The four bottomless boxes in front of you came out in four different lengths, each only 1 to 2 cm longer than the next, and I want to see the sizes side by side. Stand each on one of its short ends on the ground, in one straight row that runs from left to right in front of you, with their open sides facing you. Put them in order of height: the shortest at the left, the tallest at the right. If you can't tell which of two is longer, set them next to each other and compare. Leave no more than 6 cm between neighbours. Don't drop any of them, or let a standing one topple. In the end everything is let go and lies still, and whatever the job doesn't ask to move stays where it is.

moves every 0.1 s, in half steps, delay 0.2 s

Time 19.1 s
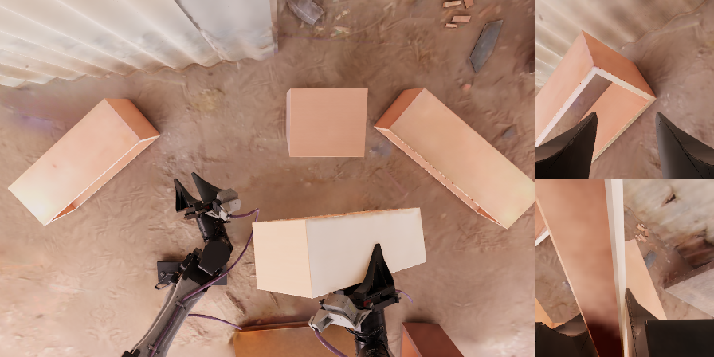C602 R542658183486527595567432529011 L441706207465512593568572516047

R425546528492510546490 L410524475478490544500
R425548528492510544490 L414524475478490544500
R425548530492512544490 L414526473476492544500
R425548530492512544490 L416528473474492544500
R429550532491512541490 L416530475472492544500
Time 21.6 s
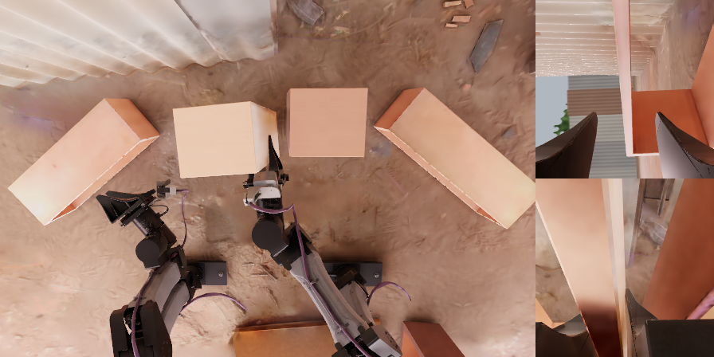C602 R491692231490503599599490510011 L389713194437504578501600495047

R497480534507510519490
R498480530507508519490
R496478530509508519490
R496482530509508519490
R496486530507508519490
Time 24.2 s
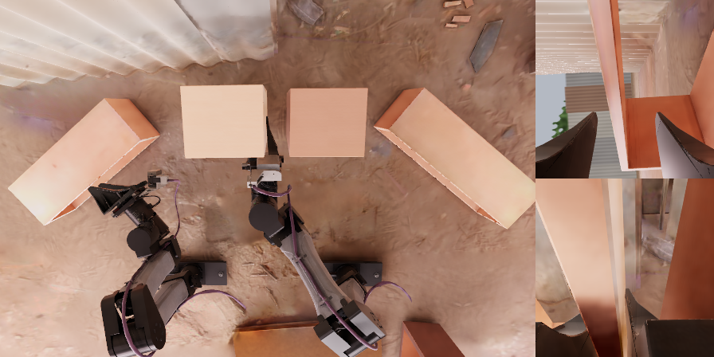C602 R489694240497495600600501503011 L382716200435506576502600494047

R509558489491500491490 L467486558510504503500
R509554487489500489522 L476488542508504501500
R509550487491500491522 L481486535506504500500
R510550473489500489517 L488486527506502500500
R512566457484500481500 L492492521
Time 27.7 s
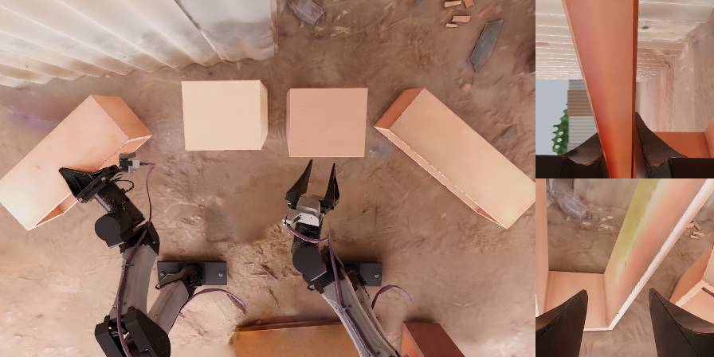C602 R522695216512504599594468490049 L373700213437502577501600499011

R516594475473494468500
R514580479476496472500
R511558485482496478500
R507536491489498487500
R502522494495498494500
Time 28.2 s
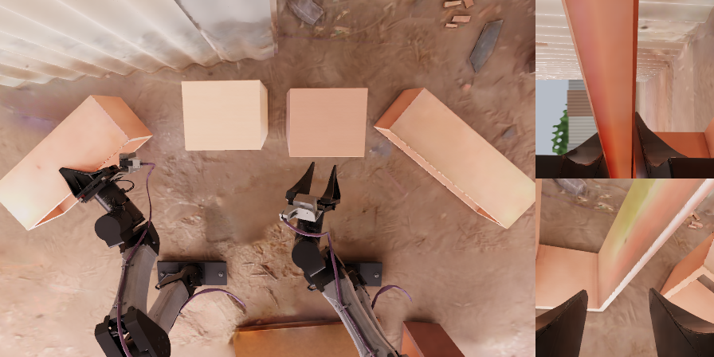C602 R524703213511511599591458494049 L373700213437502577501600498011

R500514498
R500506500
hold
hold
hold
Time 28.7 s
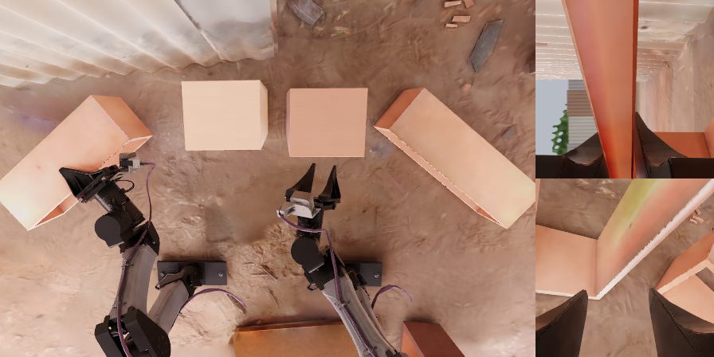C602 R525707212510514598588453498049 L373700213437502577501600498011

R518500495498504494500 L506486497504502494491
R535504493497506486500 L512472495507506489491
R557506487494510475500 L519446491514512481491
R574504484493512467500 L525420492522516476491
R582502481493514461500 L532404501531520470491
R586502481491514457500 L530400504535522465491
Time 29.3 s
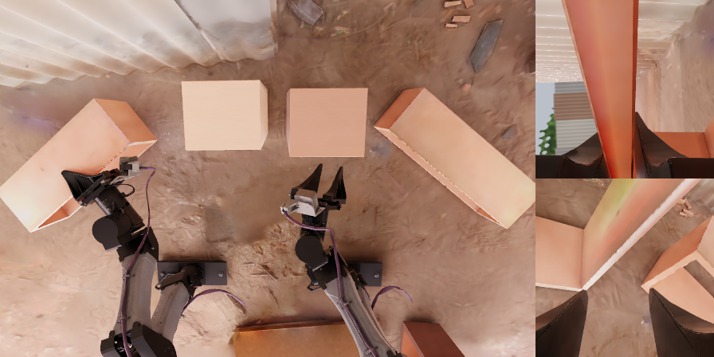C602 R531709211515516598584447496049 L375699211439510578510599495011

R588504479491514457500 L525410508535522459491
R588500481493514457500 L523424512534522457491
R586500479492512455500 L523438518534522455491
R584502481490510455500 L522446522532524452491
R582500481488510455500 L522454524532524450491
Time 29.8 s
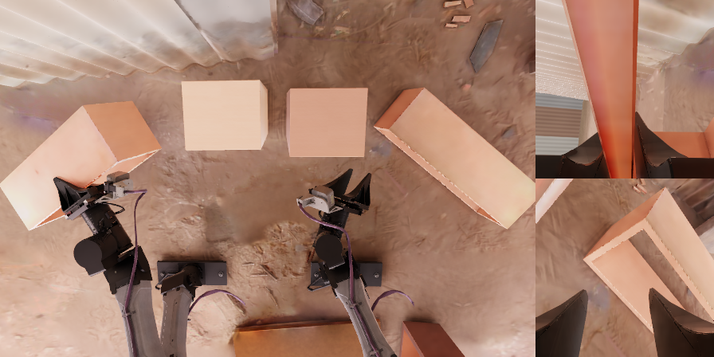C602 R549712208529516594568427492049 L380684210449510586532594508011

R580500482488510455500 L522458524530522448491
R578502482486508455500 L524464526530522446491
R578508482482508452500 L526470528530520446491
R576512482478508454500 L530480531529520444491
R576512484478508454500 L531492533525520442491
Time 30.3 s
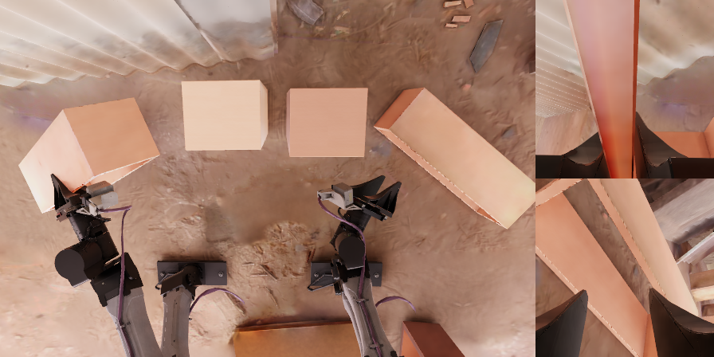C602 R570713203545511589543410489049 L382677214462508592561577518011

R574510484476506456500 L535504537521520440491
R573512486474506456500 L537514541519520439491
R567508487473506460500 L542524546519520437491
R563508489473504462500 L550526550519520437491
R551506492477502468500 L560532553517520435491
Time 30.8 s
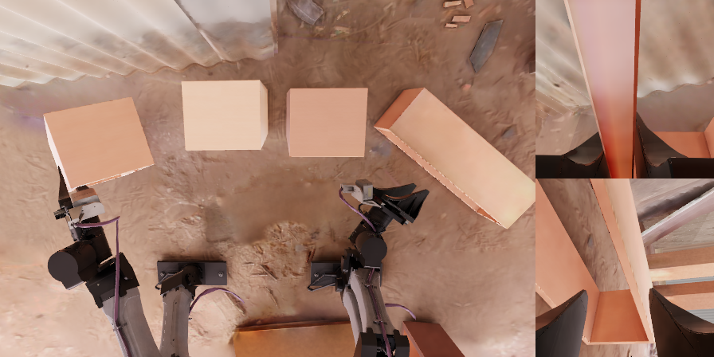C602 R586714198556507582519402495049 L387676218472506596581555520011

R541504495480500472500 L570546556514524433491
R520504502485498483500 L574558558511524437491
R506502504491496489500 L574570556507524438491
R498500506495496494500 L572582550501522444491
R498498506 L565594541494520449491
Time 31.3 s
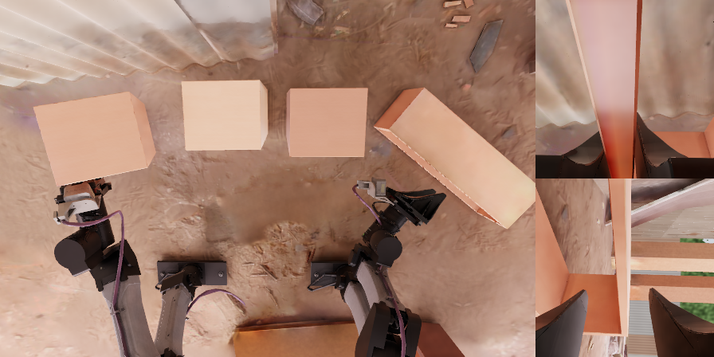C602 R596715196561507579502400507049 L398676230485496599595525516011

L552588532491516459491
L540580523491512465491
L535570519492510471491
L533568515492510473491
L529568512492508475491
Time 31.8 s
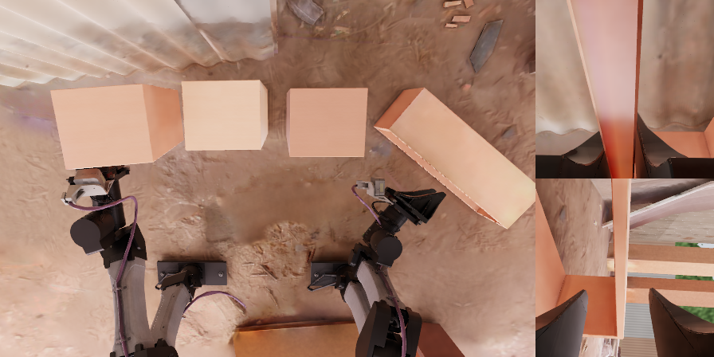C602 R596715196560507580500400508049 L406683236493496600599511508011

L526564506490506477491
R500496502 L522564504490506477491
R500496502 L520562504490506479491
R500496502 L518566503490506479491
R502496502 L520568502490506481491
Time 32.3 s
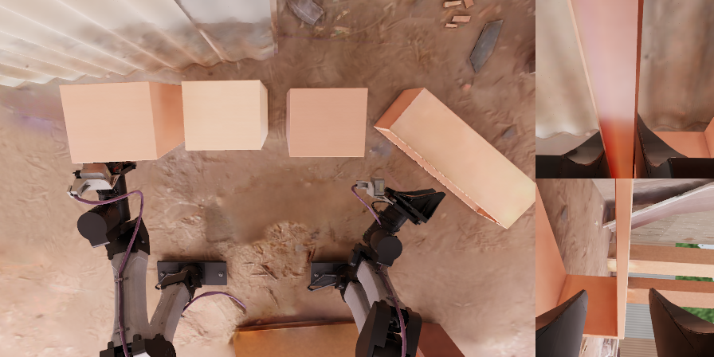C602 R596715196560507580500400509049 L409686239496495600600507505011

L520566500490506481491
R500496502 L518558499490506481491
L516552497490504481491
L516548497491504481491
L516546497491504481491
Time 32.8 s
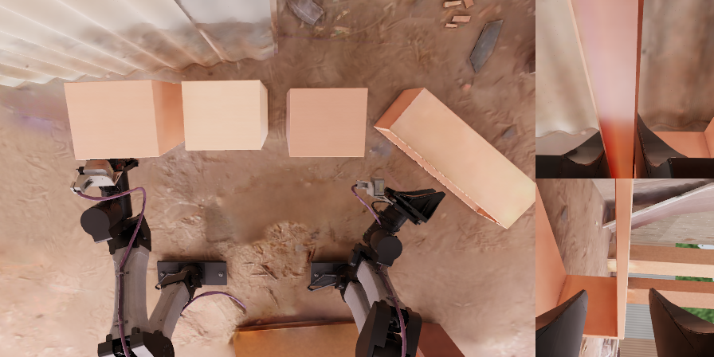C602 R596715196560507580500400509049 L409689240496496600600506504011

L514548497491504483491
L512544497489504485491
L510530497493502489491
L506508498498502494491
hold
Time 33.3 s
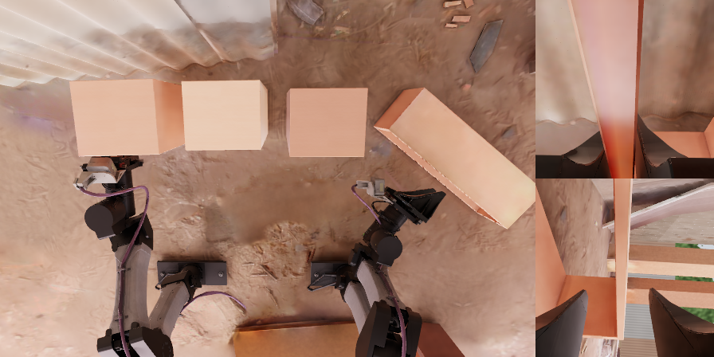C602 R596715196560507580500400509049 L411695239497500600600501503011

hold
hold
hold
R511498515504500500500 L498508500
R520496530 L498518502
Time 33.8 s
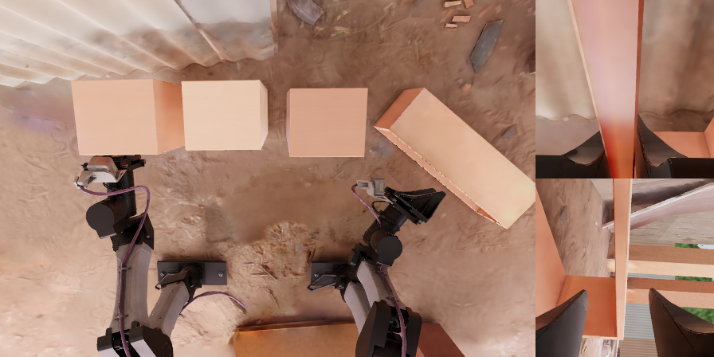C602 R596715196560507580500400509049 L412695239498500600600498502011

R534502549504500500500 L498530504
R543508558504498500500 L498544502
R547512562 L498546500
R543514562502496500500 L498540500
R536512553 L498530500
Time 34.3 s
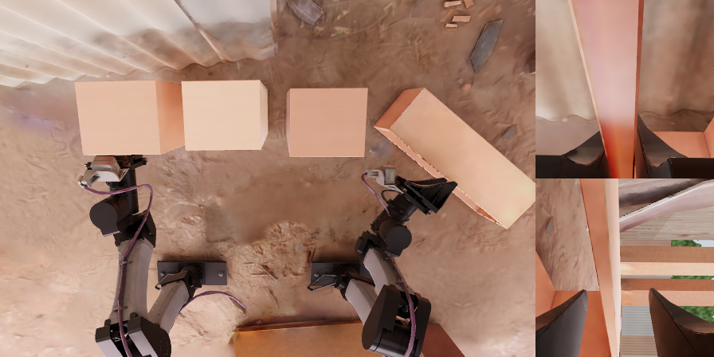C602 R602713205561502579499400503049 L412699240498499600600499502011

R530516545500496500500 L498522500
R521514532 L498514500498498500537
R516518523 L498512500498498500537
R509516513 L497522484494498502527
R507518507 L496532470490498503500
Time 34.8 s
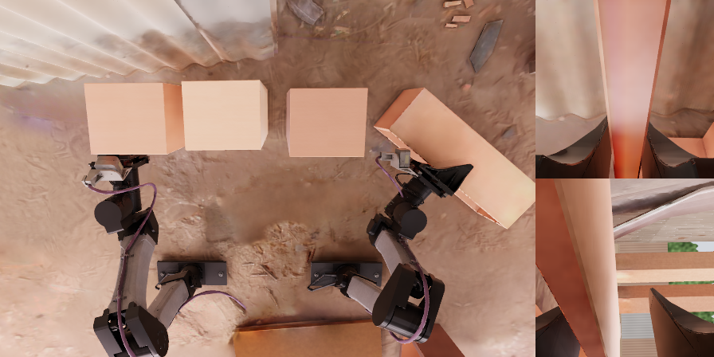C602 R609713215560499580498400500049 L412700240498496600600498502033

R506522502494500503460 L496536448488498505500
R504522500494500503460 L500546430484500505500
R504520500496500504469 L495550419484498505500
R502498500502500498490 L495554415482498505500
R502498500502500498490 L496558421480498502500
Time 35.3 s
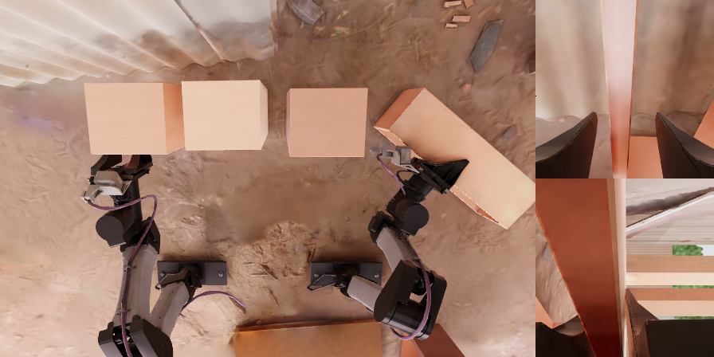C602 R610715216560502580500400503011 L413696231499491600600497501047

R502498500500500498490 L496558427480500502500
L496550427482500503517
L498544424480500502517
R502488498 L500538424482500503525
R502474498 L500532426484500503516
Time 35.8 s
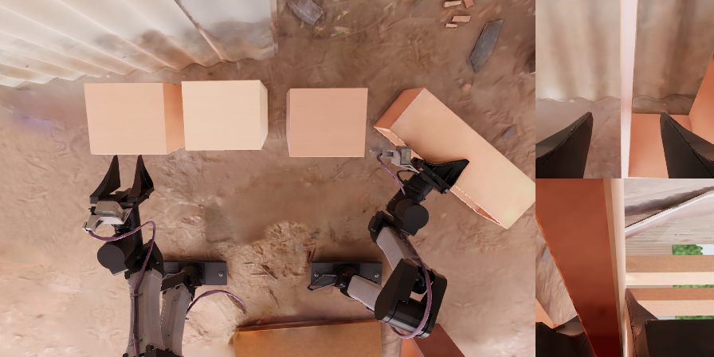C602 R610715216560501580500400502011 L412695218498492600600497502058

R502456498 L501542440482500503518
R500442498 L502550456482502501509
R498432498504500496490 L501556468482502501505
R500434500509500493490 L498564480480500498500
R500426502511500491490 L497566488480500498500
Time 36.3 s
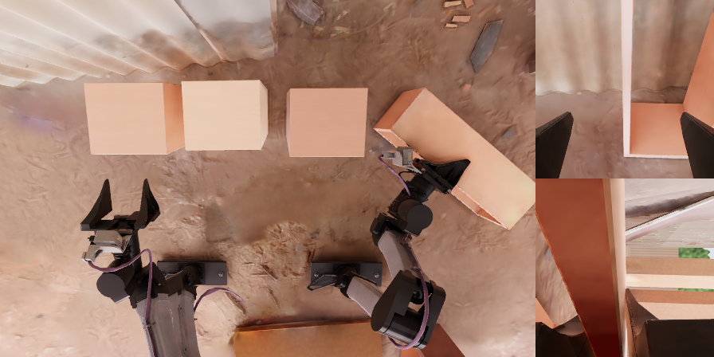C602 R610714216559507580503400506011 L413690206498490599600499502087

R500422504513502489490 L495566492478498498500
R500416504513502489490 L493568493478498498500
R502414506515500487490 L493564493480498498500
R499408508517500487490 L492562495482496499500
R501404508519500488490 L494554496484498501500
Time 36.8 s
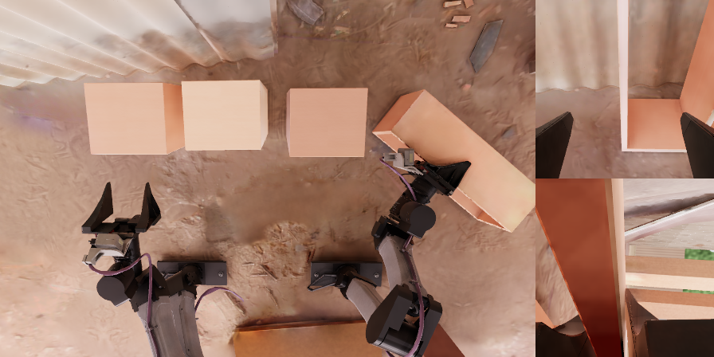C602 R610713215559511580505401510011 L413691205499491600600499500087

R501400508519500488490 L494536498488498501500
R501402510521500486490 L494516500496498504500
R503406510521502486490 L498506500
R503412510521502486490
R501416508519500486490
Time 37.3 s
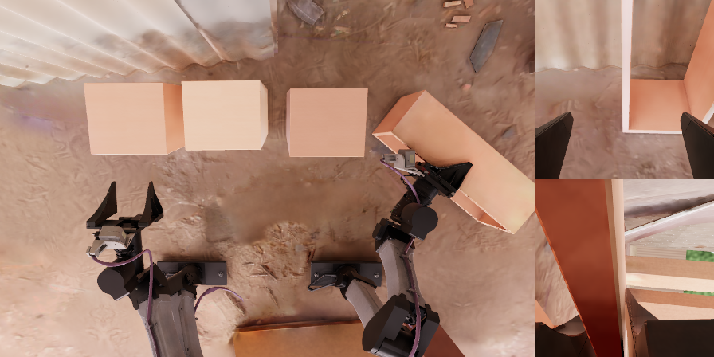C602 R610711215559512580506401511011 L413698204499499600600498501087

R501416508519500488490 L498496500
R501416508519500488490 L498496500
R501424508519500488490
R500450504513500491490
R498484502
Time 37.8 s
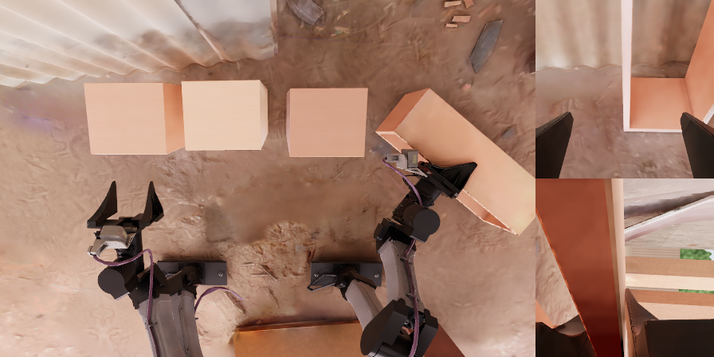C602 R611705215559506580502400506011 L413698204499499600600499501087

R498506498
R500508498
R500508498
R504492500501498508490
R506476504505494514490
R509444511516490523490
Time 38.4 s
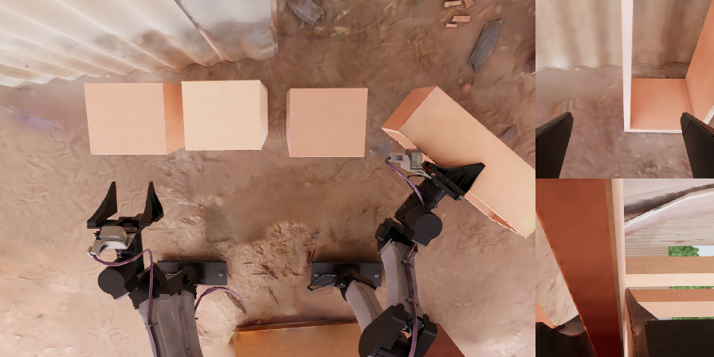C602 R611700216559501581499400502011 L413698204499499600600499501087

R513408517530486527490
R512390523537482533490
R508390527539478539490
R504406528536476545490
R498416528534474549490
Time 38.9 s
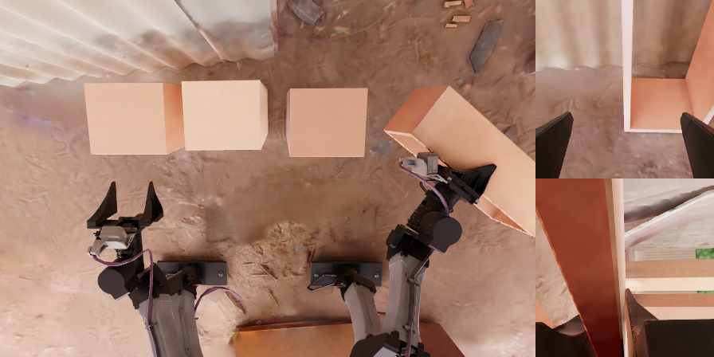C602 R614690217555508583517401498011 L413698204499499600600499501087

R494426530534474551490
R490428529534474553490
R483432531534476553490
R478436528534476555490
R472446528532476555490
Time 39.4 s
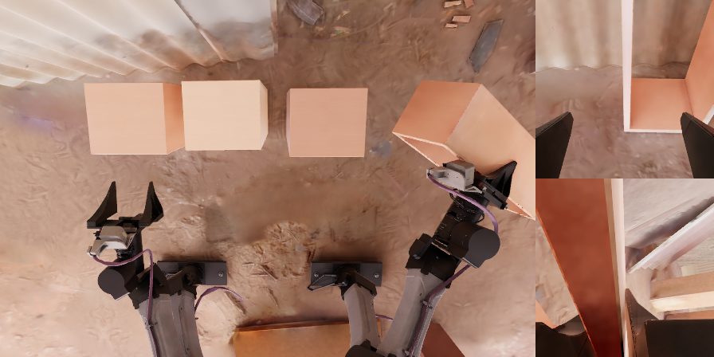C602 R616680221543511589546412489011 L413698204499499600600499501087

R468454527531476557490
R462464529529478559490
R457474531527478560490
R451484532525478562490
R447492534523478564490
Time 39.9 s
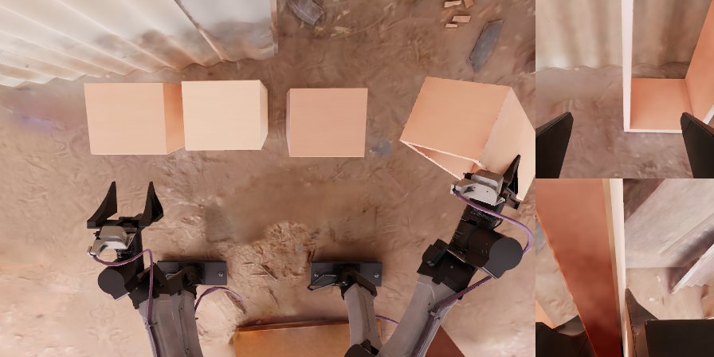C602 R612674225532509594568428484011 L413698204499499600600499501087

R439502537521478566490
R434508541521478568490
R422516546521476568490
R416532547518474570490
R412558547510474569490
